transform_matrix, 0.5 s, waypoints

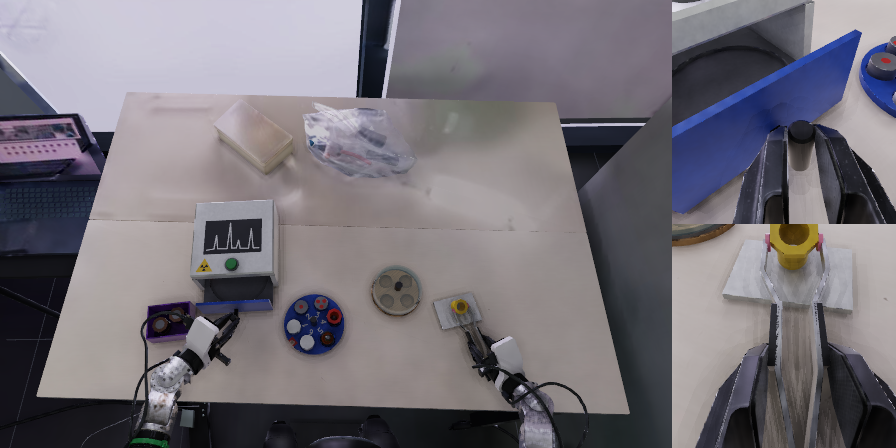R 270 -289 17, 78 37 -50, 42 -91 -1, 30. L 300 230 56, 78 -51 -37, -55 -84 0, 14. Camera 78 15 985, 43 0 -90, 2 -100 0
right matrix: 0.458 0.420 0.784 0.270 0.205 -0.908 0.366 -0.289 0.865 -0.007 -0.502 0.017; gripper: 0.030
left matrix: 0.309 -0.547 0.778 0.300 -0.206 -0.837 -0.506 0.230 0.928 -0.004 -0.371 0.056; gripper: 0.014

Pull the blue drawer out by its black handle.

right matrix: 0.485 0.414 0.770 0.265 0.207 -0.910 0.358 -0.289 0.850 -0.015 -0.527 0.009; gripper: 0.024
left matrix: 0.321 -0.548 0.773 0.230 -0.204 -0.837 -0.508 0.224 0.925 0.006 -0.380 0.056; gripper: 0.000
